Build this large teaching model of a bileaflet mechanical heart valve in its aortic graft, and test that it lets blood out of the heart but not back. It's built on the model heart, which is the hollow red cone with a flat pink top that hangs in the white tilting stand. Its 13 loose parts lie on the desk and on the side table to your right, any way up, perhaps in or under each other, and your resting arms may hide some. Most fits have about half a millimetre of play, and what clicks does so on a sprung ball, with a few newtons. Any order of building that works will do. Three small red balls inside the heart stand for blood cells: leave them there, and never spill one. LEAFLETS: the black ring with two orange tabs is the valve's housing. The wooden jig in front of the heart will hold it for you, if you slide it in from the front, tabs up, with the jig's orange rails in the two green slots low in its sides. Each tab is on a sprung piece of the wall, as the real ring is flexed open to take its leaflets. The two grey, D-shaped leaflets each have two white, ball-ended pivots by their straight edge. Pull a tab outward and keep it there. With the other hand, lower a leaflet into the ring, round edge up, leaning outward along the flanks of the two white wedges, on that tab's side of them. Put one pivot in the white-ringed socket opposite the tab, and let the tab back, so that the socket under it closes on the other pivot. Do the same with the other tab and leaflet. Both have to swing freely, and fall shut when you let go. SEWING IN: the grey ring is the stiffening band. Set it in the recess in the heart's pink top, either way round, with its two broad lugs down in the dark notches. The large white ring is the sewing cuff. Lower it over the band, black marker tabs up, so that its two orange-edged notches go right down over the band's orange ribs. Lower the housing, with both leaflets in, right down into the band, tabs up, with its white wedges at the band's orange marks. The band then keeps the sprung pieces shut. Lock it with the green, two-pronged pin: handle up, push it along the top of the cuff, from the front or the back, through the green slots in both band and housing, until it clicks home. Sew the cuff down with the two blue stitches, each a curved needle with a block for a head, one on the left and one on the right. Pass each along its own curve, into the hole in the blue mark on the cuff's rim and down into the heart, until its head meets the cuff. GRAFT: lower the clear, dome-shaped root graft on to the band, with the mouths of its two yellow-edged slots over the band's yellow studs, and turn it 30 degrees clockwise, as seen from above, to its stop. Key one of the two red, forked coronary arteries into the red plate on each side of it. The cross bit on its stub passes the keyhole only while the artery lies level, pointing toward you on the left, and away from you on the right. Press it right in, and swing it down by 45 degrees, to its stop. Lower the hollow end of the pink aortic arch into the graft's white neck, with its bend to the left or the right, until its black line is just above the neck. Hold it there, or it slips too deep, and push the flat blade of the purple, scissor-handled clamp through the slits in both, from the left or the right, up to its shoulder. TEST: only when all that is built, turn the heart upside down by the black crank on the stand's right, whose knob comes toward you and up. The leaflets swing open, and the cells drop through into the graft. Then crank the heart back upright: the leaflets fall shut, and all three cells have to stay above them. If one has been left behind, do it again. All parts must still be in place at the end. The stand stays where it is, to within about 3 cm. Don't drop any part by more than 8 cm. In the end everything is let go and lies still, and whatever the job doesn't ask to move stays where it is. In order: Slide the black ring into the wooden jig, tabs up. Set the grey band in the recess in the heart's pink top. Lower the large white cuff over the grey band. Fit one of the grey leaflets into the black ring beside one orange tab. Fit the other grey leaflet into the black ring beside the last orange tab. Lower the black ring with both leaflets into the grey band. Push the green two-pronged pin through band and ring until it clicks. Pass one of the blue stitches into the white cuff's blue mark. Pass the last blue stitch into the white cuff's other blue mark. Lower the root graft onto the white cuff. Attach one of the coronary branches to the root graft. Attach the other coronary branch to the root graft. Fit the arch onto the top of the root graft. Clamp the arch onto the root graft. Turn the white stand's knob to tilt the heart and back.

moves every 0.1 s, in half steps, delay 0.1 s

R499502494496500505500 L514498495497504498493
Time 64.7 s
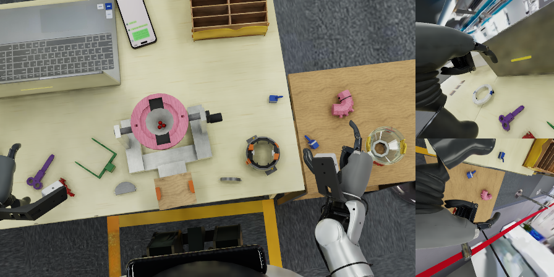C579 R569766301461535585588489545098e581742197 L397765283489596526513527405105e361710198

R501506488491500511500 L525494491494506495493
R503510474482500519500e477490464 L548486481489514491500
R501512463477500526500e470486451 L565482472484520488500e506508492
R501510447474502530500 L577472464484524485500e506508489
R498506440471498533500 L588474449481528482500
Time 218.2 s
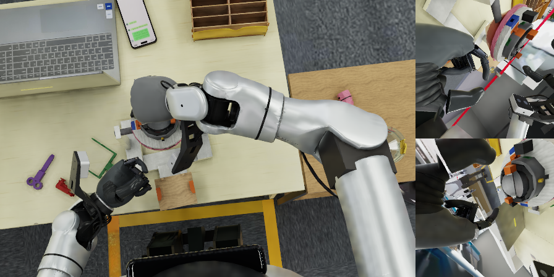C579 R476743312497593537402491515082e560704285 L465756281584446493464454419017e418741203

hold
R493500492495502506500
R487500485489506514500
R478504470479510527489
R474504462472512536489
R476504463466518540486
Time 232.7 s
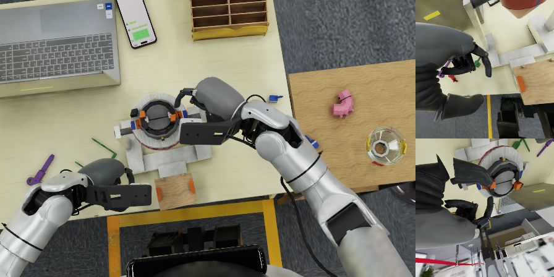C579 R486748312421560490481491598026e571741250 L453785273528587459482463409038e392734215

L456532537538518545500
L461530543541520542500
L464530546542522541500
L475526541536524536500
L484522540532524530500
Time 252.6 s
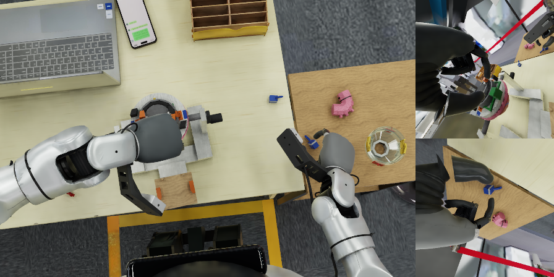C579 R565798305475589539576494564033e583745210 L476747293494594534405505470028e394711256

R528508481499508494500e471502475
R516506490e468504483
R502504494
hold
hold
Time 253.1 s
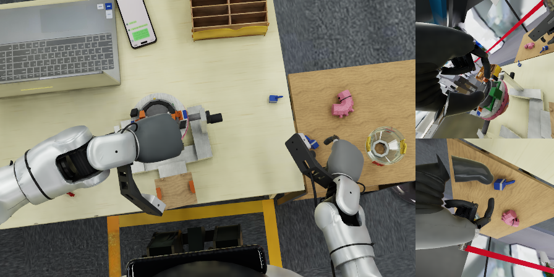C579 R570799302480589540579491561033e580745206 L476747293494594533405505470028e394711256

hold
R498514503
R494528508
R492530514
R492528514e466508521
R493522512501500498496e466508517
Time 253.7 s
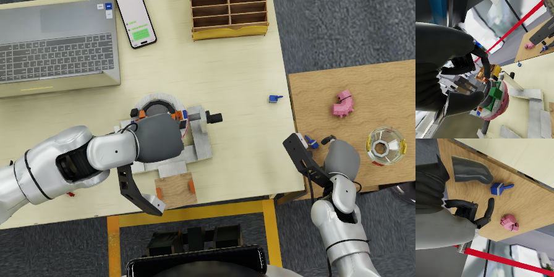C579 R570804303480589540579490561034e578746209 L476747293494594534405505470028e394711256

R494520508
R497512508502500501493
R498508506502500501494
R499504504
hold
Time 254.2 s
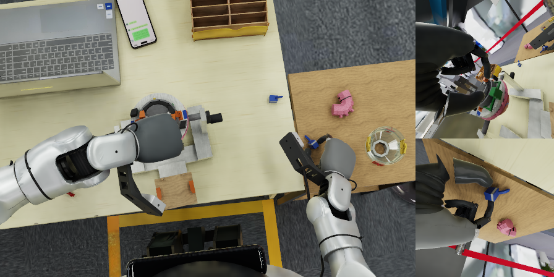C579 R569808305480589541579490561027e574747212 L476747293494594533405505470028e394711256

hold
hold
R499498502500500500474
R499498502500500500474
R500500500500500500489
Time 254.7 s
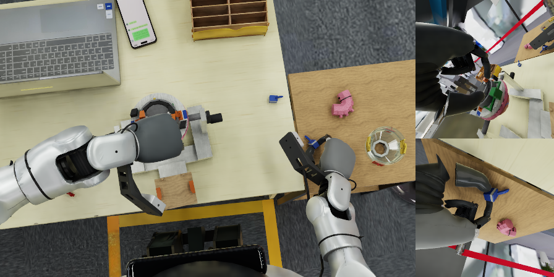C579 R569808305480589541579490561013e573747212 L476747293494594534405505470028e394711256

R500500500500500500489
R500498500500500500489
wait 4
R500488500
R500474500
R501464498
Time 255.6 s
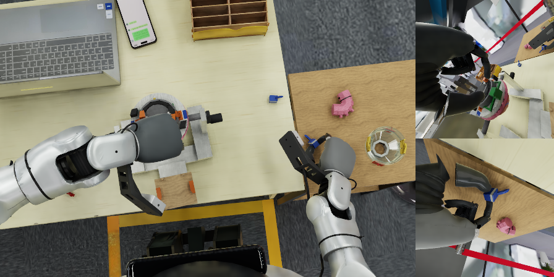C579 R568806305480589541579490561013e573747212 L476747293494594534405505470028e394711256

R501460498
R503468500e485498480
R503474500e477500484
R500488497
R500496497
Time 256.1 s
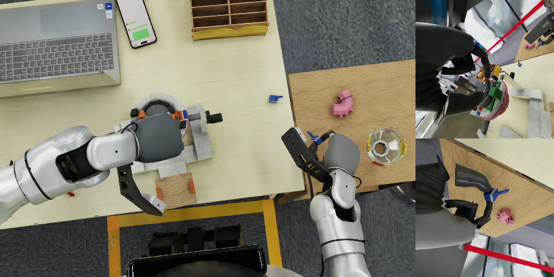C579 R568798305480589541579490561013e572747208 L476747293494594534405505470028e394711256

hold
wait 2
R486490505500496503490 L496500502
R471480511503492505490 L492500504502498501500
R440458522509486512490 L482502506503496502500
R417444529510480516490e473504509 L477504507505494504500
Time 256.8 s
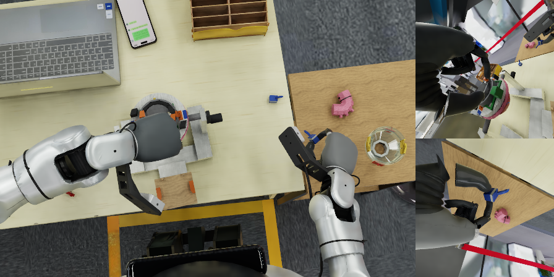C579 R564795306476588541577491564013e571747208 L475747294493594534405504469028e393711255

R401434532514472518490e472504513 L470504509506492505500
R395432530514470521490 L464506510509492505500
R391432526513466523490 L456506511511490506500
R389432522513462523490 L451506510509490507500
R388436516514458524490 L454506510508490506500
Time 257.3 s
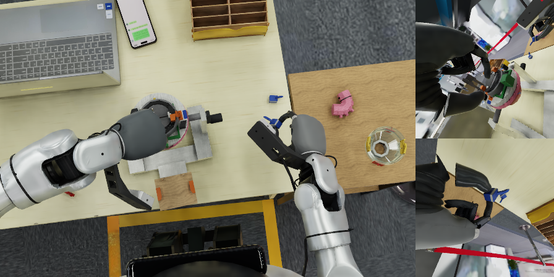C579 R538779313450577539558496582013e567747213 L467748297487590541407503462028e388710253

R386440512513454525490 L458506508508490506500
R391450509510448526490 L461504505508492506500
R399456509510444526490 L463502504506494505500
R422470515509446525490 L469502504506494505500
R440478519510450523490 L475502503508494503500
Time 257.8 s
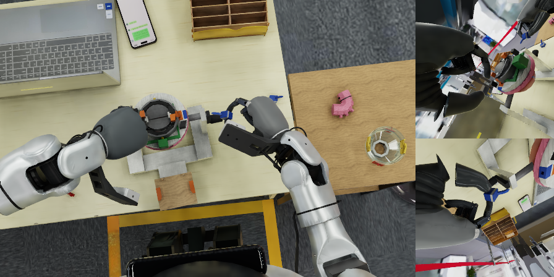C579 R510766314419557514515497599013e566747226 L457748299479586546410502456028e382709249

R458490515509460515490 L480502500505496504500
R465498508507466511490 L483502499503496502500
R473506502503482505490 L487502500
R480512502 L490502500
R487510497e503496510 L496500499
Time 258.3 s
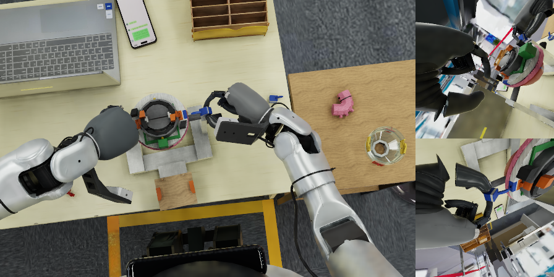C579 R500765316412547493488491599013e566744242 L453749300476584548412502453028e380708247

R494502501e508498509
hold
hold
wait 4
R500500500501500496490
R500498500501498493490
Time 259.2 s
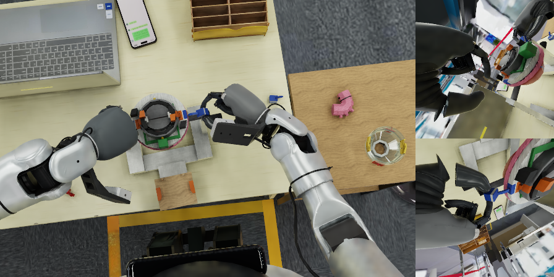C579 R498766316413548493488492599013e567744243 L452749300476584548412502453028e379708247

R500496500501498493490
R500498503502500491490
R499498502502500491490
R500496500502498491490
R500496500502498491490
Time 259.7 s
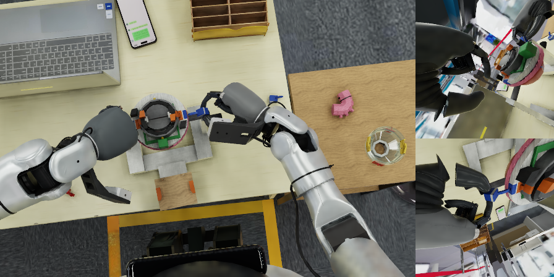C579 R498766316416554493486492599013e568744243 L452749300476584548412502453028e379708247

R499496502503500490490
R497496500504500488490
R497496500503500487490
R497496500504500485490
R496494499504498485490
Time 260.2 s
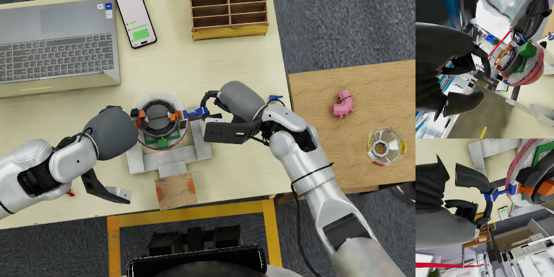C579 R498765316422562494485491599013e568744244 L452749300476584548412502453028e379708247

R497494498504498485490
R497494500505500484490
R496494499505500481490
R494492498504500478490e509496512
R494494498505498481490e509496512
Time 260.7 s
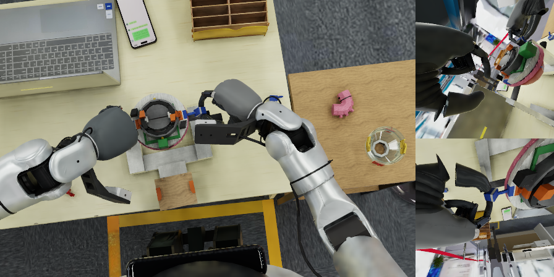C579 R497764316433574496484491598013e569743245 L452749300476584548412502453028e379708247

R496496499505498484490
R496496499504500485490
R496496499504500485490
R496496499503500487490
R497496498503500487490
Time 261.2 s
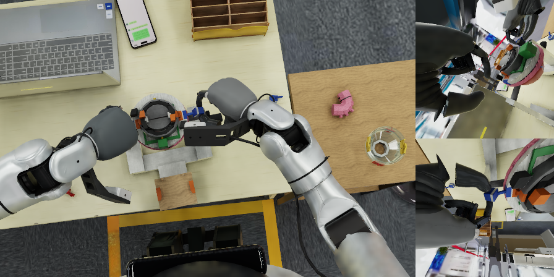C579 R496763316445583498482490598013e569743247 L452749300476584548412502453028e379708247

R497498498503500492490
hold
hold
hold
R497498500501500493490
R496498499501498488490
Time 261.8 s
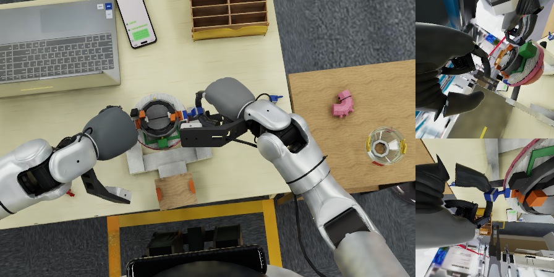C579 R496763316448586499481490598013e569742247 L452749300476584548412502453029e379708247

R496496499504498485490
R494496498504500485490
R493498499504500485490
R493498499504500482490
R494496498504498482490
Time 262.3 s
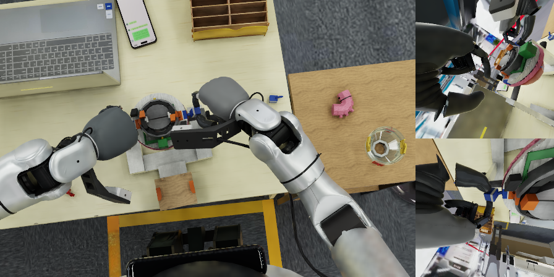C579 R495763315460592501480490597013e567741249 L452749300476584548412502453029e379708247

R494496498504498482490
R494498498504500482490
R491498498504500482490
R492498497504498482490
R494498498504498482490
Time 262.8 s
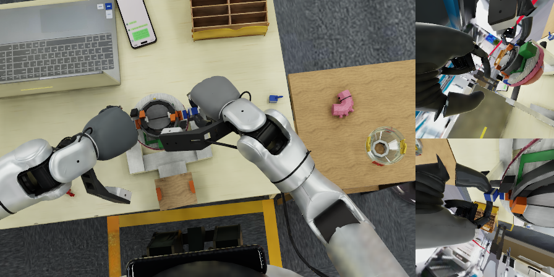C579 R493762315476597504478490597013e564740252 L452749300476584548412502453029e379708247

R494498498504498482490
R492500497502498484490
R492500497503500487490
R494500498503500487490
R496500499501498493490
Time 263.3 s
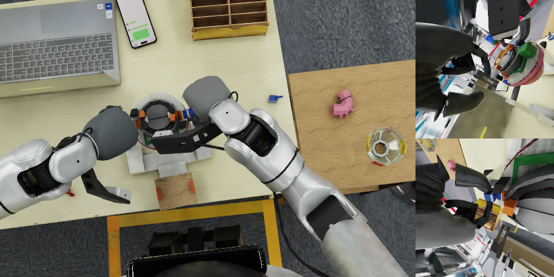C579 R492762315490599508476490597013e560739254 L452749300476584548412502453029e379708247

R496502499
R500500500
hold
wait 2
R500500500500500500518
R500500500500500500518
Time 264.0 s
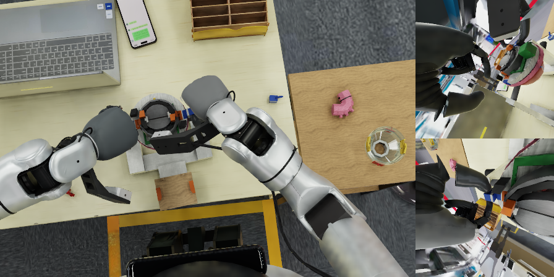C579 R492762315492599508475491596013e559738255 L452749300476584548412502453029e379708247

R500500500500500500514
hold
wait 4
R500500503
R506496505
R515494504
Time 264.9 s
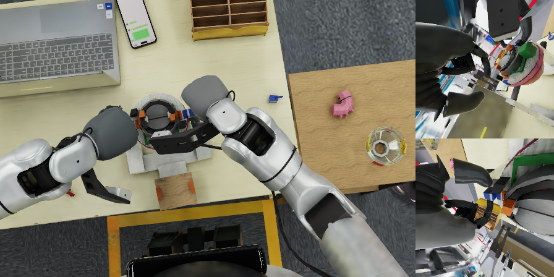C579 R492762315492599508475491596025e560738255 L452749300476584548412502453029e379708247

R520488503
R522486504
R528484507
R534482509
R529484508
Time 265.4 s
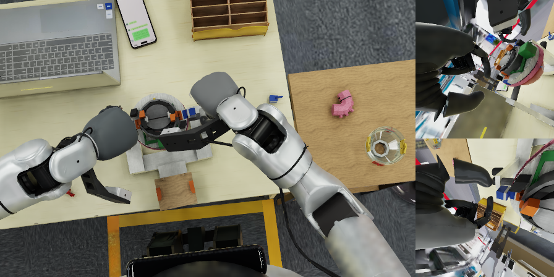C579 R498759316492599507475491596025e563738256 L452749300476584548412502453029e379708247

R523486506
R513492503
R504496501
hold
hold
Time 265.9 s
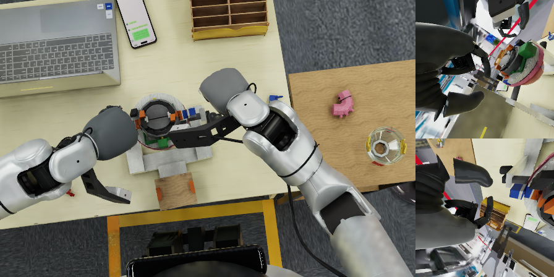C579 R502757317492599508475491596025e567737257 L452749300476584548412502453029e379708247

R516504505498498499500
R533508510498496496500
R569512526497494490505
R591514536495492486505
R609516555496500482507
R613518563498504480506
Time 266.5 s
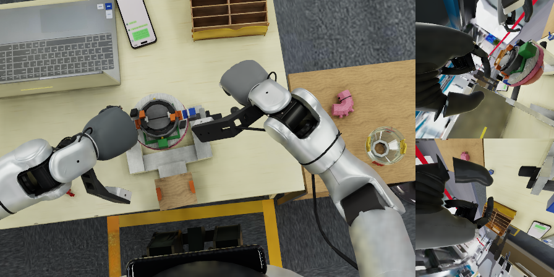C579 R516759323498600504470496595029e577733261 L452749300476584548412502453029e379708247

R605538567500508477507e551456532
R597556568503512474505e529464528
R570584550504512472500
R548606535507510472500
R518612509504502475500
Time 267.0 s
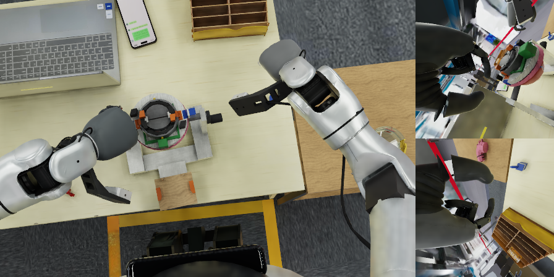C579 R540777339522597507478498598035e584727267 L452749300476584548412502453029e379708247

R503608492504498478500
R492590481504494482500
R489576476502494484500
R489552481503494490500
R491538483501496493500
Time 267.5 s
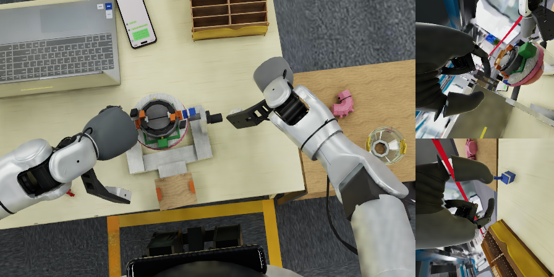C579 R540796337536593512475497597035e575730266 L452749300476584548412502453029e379708247

R497520490
R497508495
hold
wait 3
R506514499
R512526501
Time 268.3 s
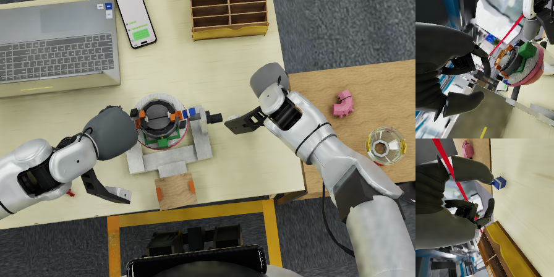C579 R539800336538592513473498596035e573731266 L452749300476584548412502453029e379708247

R514530501497502500495
R514526501497502500495
R510518503
R508516503
R505512504500500500495
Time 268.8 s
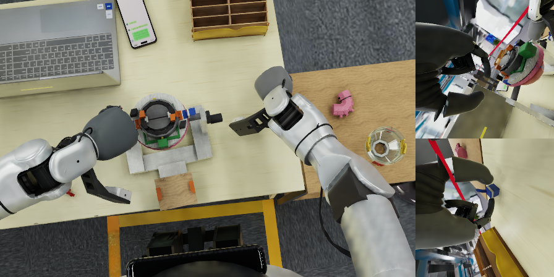C579 R542806336538592511474499597033e570730266 L452749300476584548412502453029e379708247

R506510502500500500495
R503504502
hold
hold
hold
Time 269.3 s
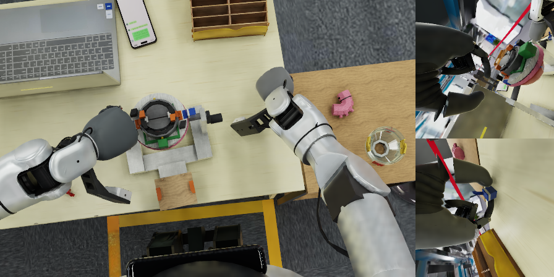C579 R543808336538592511474499597028e568730267 L452749300476584548412502453029e379708247

hold
R500502500
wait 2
R500502500
hold
R500504500
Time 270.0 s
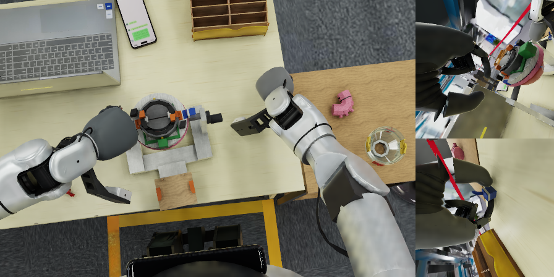C579 R543809336538592511474499597028e567730267 L452749300476584548412502453029e379708247

hold
R500500500
R500500500
R497496500
R499496502
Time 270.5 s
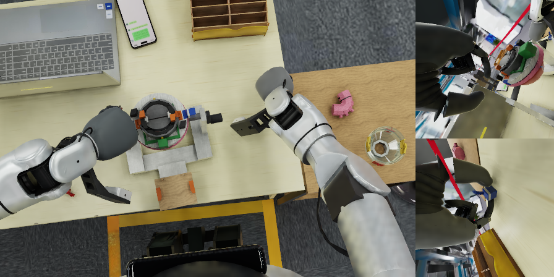C579 R543808336538592511474499597028e568730267 L452749300476584548412502453029e379708247

hold
hold
hold
R502502501
R503504500
hold
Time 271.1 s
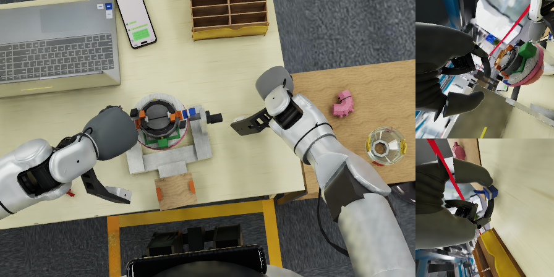C579 R543808337538592511474499597028e568730267 L452749300476584548412502453029e379708247

hold
R498504499
R500504500
R500502500
R500502500
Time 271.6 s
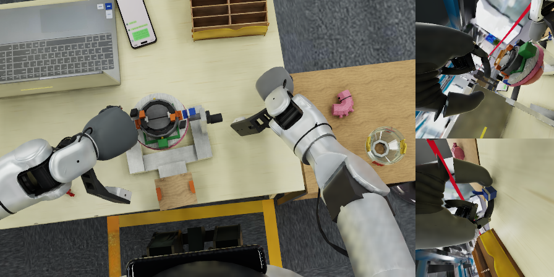C579 R543808336538592511474499597028e567730267 L452749300476584548412502453029e379708247

R500504500
R500504500
R500500500
hold
hold
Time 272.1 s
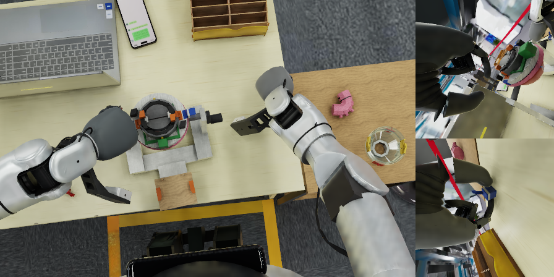C579 R543808337537592511474499597028e567730267 L452749300476584548412502453029e379708247

hold
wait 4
R500502500
R501504498
R500500500
R500500500
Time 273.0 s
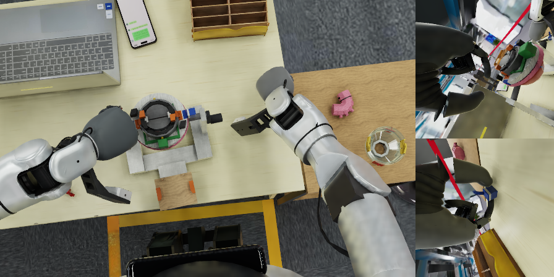C579 R544808336538592511474499597028e568730267 L452749300476584548412502453029e379708247

R497496498
hold
hold
hold
hold
